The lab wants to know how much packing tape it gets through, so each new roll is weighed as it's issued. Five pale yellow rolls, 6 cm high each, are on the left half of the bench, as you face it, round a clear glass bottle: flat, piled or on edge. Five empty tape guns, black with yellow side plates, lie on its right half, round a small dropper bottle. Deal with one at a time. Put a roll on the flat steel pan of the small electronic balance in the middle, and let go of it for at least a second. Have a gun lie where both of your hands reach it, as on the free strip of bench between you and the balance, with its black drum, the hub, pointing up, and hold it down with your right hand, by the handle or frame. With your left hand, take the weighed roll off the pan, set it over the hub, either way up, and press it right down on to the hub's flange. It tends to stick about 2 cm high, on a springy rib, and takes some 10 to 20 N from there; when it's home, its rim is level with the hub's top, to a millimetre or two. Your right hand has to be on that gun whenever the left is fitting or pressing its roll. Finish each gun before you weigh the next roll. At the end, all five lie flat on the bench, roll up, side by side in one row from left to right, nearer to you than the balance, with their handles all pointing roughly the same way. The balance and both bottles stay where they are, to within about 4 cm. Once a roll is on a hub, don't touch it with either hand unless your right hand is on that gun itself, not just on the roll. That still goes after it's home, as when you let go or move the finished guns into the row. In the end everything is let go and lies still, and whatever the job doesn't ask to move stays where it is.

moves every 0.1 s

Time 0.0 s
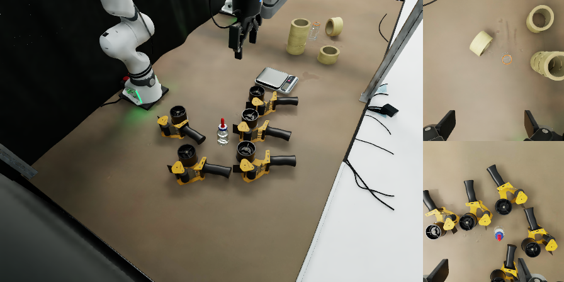C553 R521607409503600498446500416090e423551479 L651606626498600505432502427090e562550701

R497507497500507500491 L495510495499498501460
R494514494500513500491 L491520490498495501460
R487528488500524501494 L482539480498492500460
R483536486500532501500 L476549475499489499463
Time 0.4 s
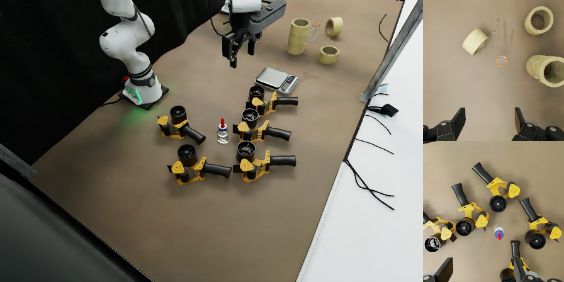C553 R518615405501600499425500434081e422551479 L647617620497600503439500421064e561550701

R481542483500536500500 L471557472499488499472
R482542483499537499500 L473557472499487499481
R481542483498537499500 L475556473499487499491
R481542484497537499500 L474556471499487498500
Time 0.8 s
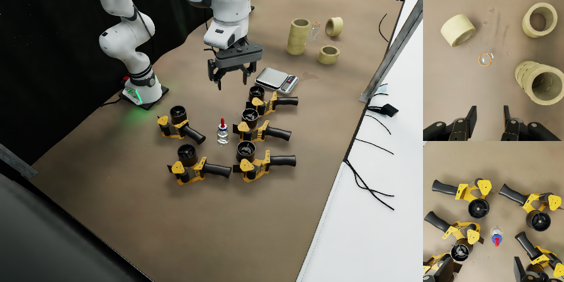C553 R510633398500600497401500485081e420550479 L635641608497600502455500411040e560550698

R482542483495536500500 L474557470499487498500
R481542483494535500500 L475556472499487498500
R482541483493534502500 L478546474499488499500
R481543482492534503500 L480537476500489499500
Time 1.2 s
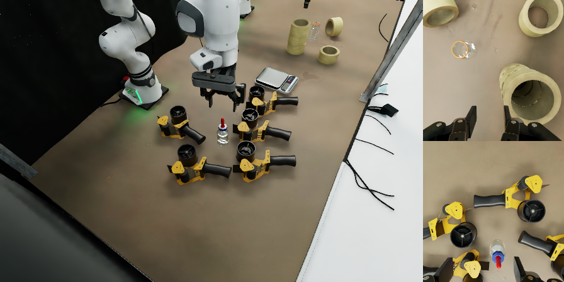C553 R501650391495599490407499538081e420551478 L624663597498600500472500404040e564552692

R482542480492534504500 L485521482500492498500
R482543481492533504500 L489512487500495498500
R481541481493532506500 L497503495
R482541481493531507500
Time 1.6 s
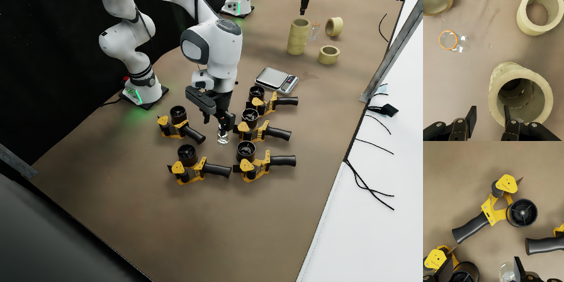C553 R493669383481597485437500578081e427554471 L620667593500600500479500402040e565553689

R483541481494531508500
R482541481496531508500
R482536481497530508500
R483532481498529507500
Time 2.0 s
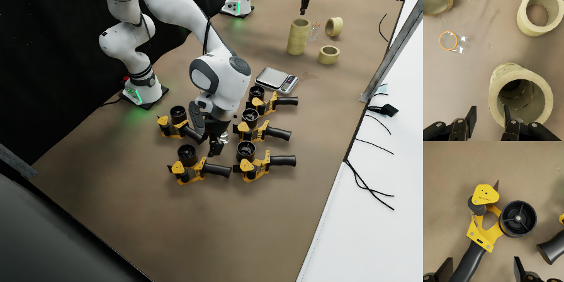C553 R485686376465593492478500598081e438562460 L620667593500600500479500402040e565554689

R486523485499525506500
R489517488500521505500
R493507492500514504500
R496503495500509502500
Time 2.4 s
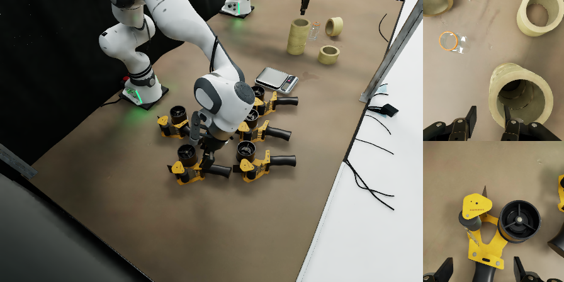C553 R480692371458591502505500600081e444569453 L620667593500600500479500402040e566554689

R499501499500504501500
hold
hold
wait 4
R499509500 L500508499
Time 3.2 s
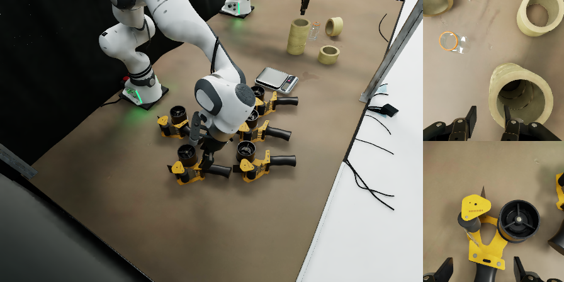C553 R480693371457590503507500600081e445571452 L620668592500600500479500402040e566554689

R496519501 L500517499
R496527501 L500523499
R497527500 L500521499
R500519500 L500515500
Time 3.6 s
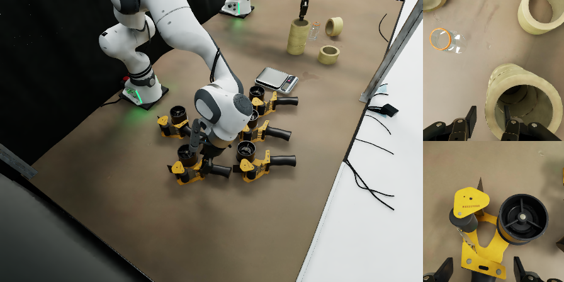C553 R478703372457590503507500600081e447573450 L620676592500600500479500402040e569555686

R500516500 L500513500
R500508500500500499460 L500508500500500500460
R500502500500500499460 L500502500500500500460
R500498500500500499460 L500498501500500500461
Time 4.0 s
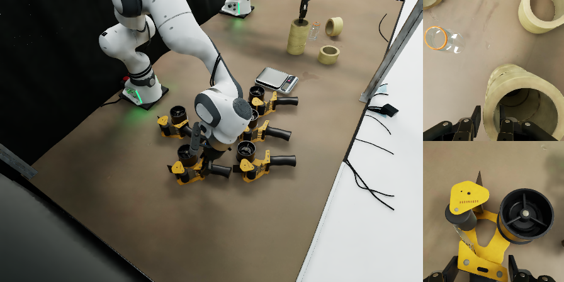C553 R478706371458591503507500600064e448575449 L621679592500600500479500402024e570556685

R500499500500500500460 L500499501500500500471
R500500500500500500460 L499499502500500500481
R500500500499500500460 L499499502500500500484
R500491500499500500460 L499490501500500500484
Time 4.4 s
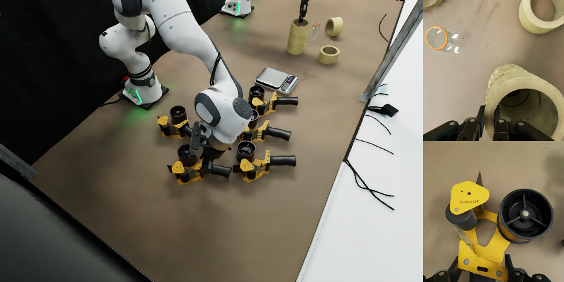C553 R479705372458591503507500600059e448574450 L620678592500600500479500402016e569556686

R499483500 L500481500500500500484
R499467500 L500468500
R498458500 L500463500
R499458501 L499472500
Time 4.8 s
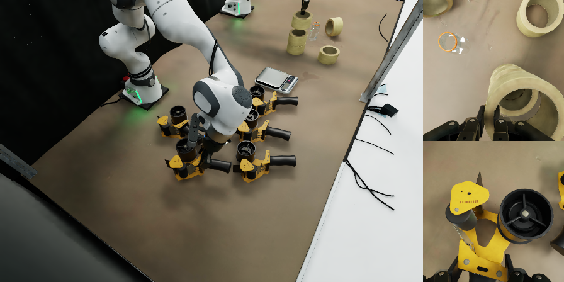C553 R479693371458591503507500600059e445570453 L621666592501600500479500402016e566554689

R499463500 L499483500
R500475500 L499495499
R500482499 L500497499
R499491500 L500498499
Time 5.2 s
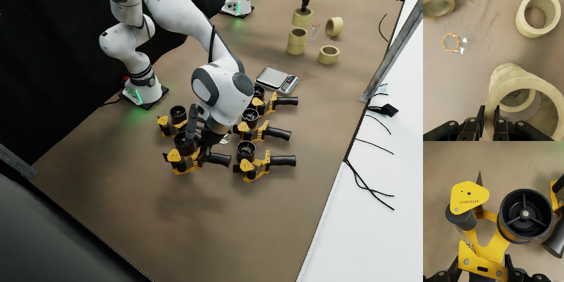C553 R479684372458591503507500600059e442566456 L621664592500600500479500402016e565553690

R499496500
R499497500
R500497500
R500497499
R500497499
R499498499
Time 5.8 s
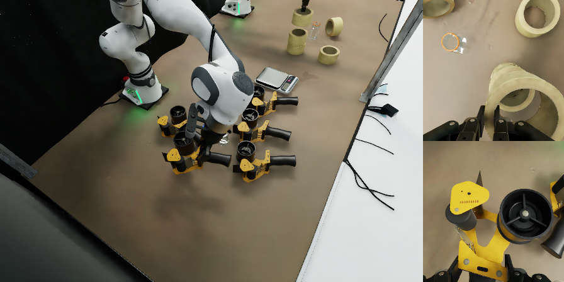C553 R478683372458591503507500600059e442566456 L620664592500600500479500402016e565553689

hold
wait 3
R501487504501499500490 L492500488
R502474509501497500490 L484500476
R505453520500494500490 L470501455
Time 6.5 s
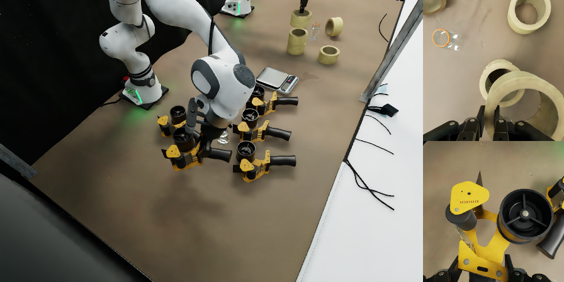C553 R479678373458591503505499600059e441565458 L617663587500600499478499402016e565554688

R507444527499491500490 L464502444
R511455545500486500490 L461505437
R514470556500481500490 L462507437
R516492567500478500490 L464513438
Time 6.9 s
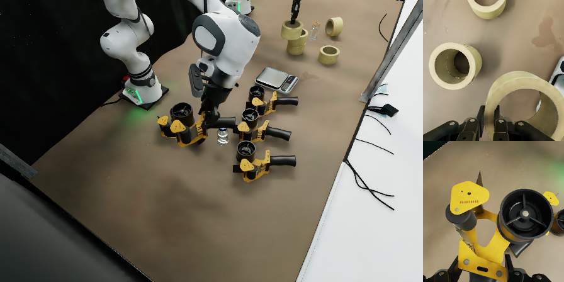C553 R485658393458591492480499598059e429554473 L598666560499600499478499402016e570563671

R517499568499476500490 L463518438
R516502568499476500490 L464526441
R517502567499476499490 L467530444
R518501568500476499490 L474533453
